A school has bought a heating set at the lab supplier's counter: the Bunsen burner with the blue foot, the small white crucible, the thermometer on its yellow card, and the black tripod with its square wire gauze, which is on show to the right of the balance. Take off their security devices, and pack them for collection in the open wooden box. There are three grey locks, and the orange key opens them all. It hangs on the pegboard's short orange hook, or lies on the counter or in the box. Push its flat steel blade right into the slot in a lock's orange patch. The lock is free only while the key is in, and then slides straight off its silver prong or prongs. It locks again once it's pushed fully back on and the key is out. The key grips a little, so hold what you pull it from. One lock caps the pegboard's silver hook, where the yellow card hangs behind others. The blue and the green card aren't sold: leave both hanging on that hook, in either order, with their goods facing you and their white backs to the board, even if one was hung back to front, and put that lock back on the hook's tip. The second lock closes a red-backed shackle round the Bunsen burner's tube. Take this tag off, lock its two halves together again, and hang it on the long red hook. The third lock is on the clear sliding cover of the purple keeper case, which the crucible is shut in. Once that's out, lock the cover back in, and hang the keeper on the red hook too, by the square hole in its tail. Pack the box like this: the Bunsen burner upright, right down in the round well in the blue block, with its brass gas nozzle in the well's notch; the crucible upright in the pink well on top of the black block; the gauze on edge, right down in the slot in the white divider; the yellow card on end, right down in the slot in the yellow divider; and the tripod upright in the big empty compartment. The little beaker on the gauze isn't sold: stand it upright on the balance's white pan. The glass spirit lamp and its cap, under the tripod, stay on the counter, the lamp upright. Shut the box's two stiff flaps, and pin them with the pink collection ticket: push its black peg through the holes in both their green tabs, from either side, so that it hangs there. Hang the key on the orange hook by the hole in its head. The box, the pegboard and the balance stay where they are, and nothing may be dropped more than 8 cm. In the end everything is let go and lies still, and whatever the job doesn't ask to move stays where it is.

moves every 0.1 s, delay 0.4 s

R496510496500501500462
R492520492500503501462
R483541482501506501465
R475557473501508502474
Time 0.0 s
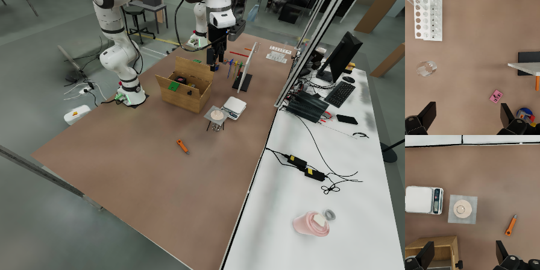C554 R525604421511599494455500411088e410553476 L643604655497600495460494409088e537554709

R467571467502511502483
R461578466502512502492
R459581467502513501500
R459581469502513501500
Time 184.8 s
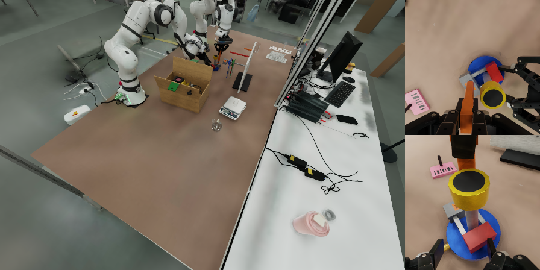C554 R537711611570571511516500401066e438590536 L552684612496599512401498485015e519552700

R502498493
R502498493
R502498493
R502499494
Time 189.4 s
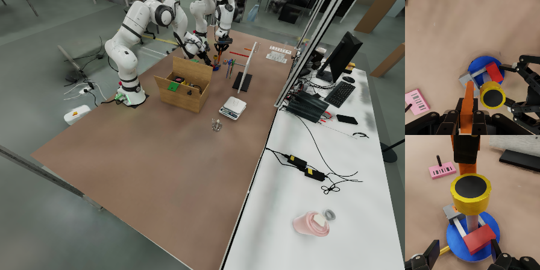C554 R537710611569572510515499401076e439590535 L552684612496599512401498485015e519552700

R508506500501500499490
R510505497501500499492
R511503495
R509503496
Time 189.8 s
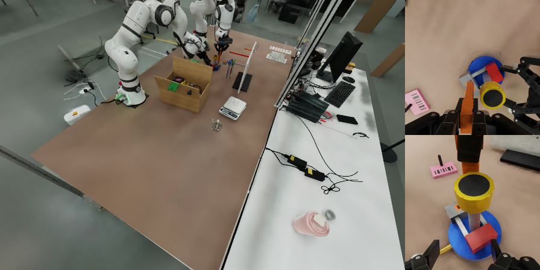C554 R537710612569572510515499401075e439590536 L552684612496599512401498485015e519552700

R507504499
R504504502
R503504503
R503504504
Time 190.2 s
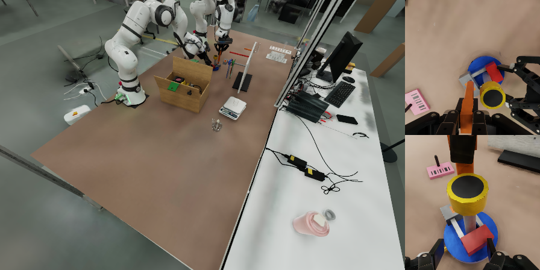C554 R538710610569572509515498401066e439590535 L552684612496599512401498485015e519552700

R503504504
R503504504
R503503504
R503502504
R502502504
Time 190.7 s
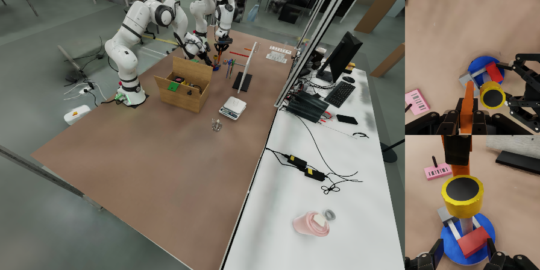C554 R539711609569572508514498401066e439590535 L552684612496599512401498485015e519552700

R501502504
R500501503
R499501503
R498501502
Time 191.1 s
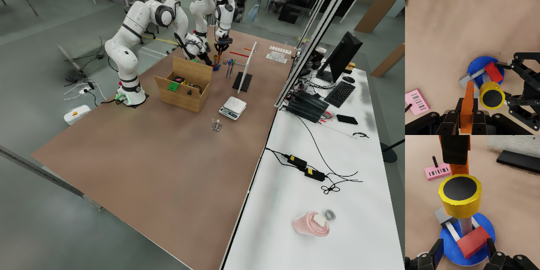C554 R539711609569571510515499401066e440591535 L552684612496599512401498485015e519552700

R498501501
hold
R500497499
R501496498
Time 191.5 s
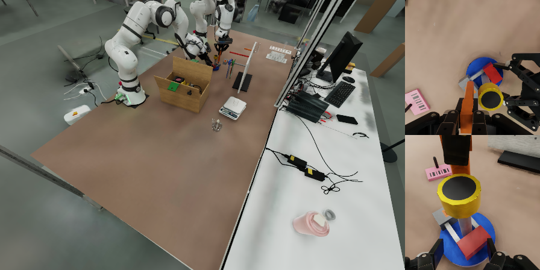C554 R540711610570571510515499401066e440591536 L552684612496599512401498485015e519552700

R501495498
R498495497500501499522
R494495496500501499522
R493495493500501499520
